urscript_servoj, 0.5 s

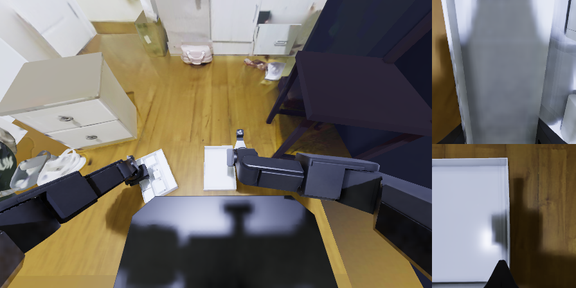R joints -34 20 84 -101 -60 -79 41, 471 -67 207, 42 0 -91, 0 -100 0, 0. L joints 20 -41 -59 58 90 32 -39, 421 407 40, -2 1 -100, 50 -87 -1, 45. Torso joints 330. Base. Camera 217 26 761, 50 0 -86, 0 -100 0
servoj([-0.5965, 0.3477, 1.4714, -1.7614, -1.0476, -1.3868, 0.7104]) # right
rq_move(255) # right
servoj([0.3570, -0.7155, -1.0271, 1.0036, 1.5662, 0.5630, -0.6799]) # left
rq_move(140) # left
set_torso([0.330])
set_base([0.000, 0.000, 0.0000])

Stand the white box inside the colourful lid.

servoj([0.3607, -0.8195, -1.0324, 1.2738, 1.5687, 0.7583, -0.7391]) # left
rq_move(168) # left
set_base([0.000, 0.000, -0.0001])
